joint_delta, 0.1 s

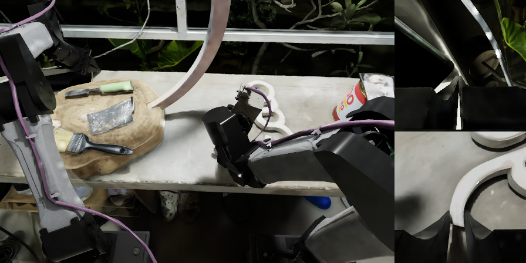R joints 41 96 28 31 44 40, 329 -79 33, 89 -15 -43, -25 -95 -19, 17. L joints 20 143 117 -37 10 -52, 551 369 14, 49 -1 -87, 82 -35 46, 0. Camera -9 0 586, 49 2 -87, 2 -100 -1

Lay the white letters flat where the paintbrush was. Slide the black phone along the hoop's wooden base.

R498502490500512497483 L500500500500499499500
